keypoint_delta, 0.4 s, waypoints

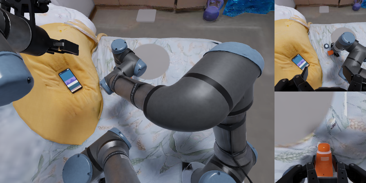R -124 781 456, -4 100 2, 14 3 -99, 46. L -267 351 318, 7 88 47, 99 -1 -13, 88. Camera 809, -5 91 42, 100 6 0

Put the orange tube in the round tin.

R502481500506501456493499546
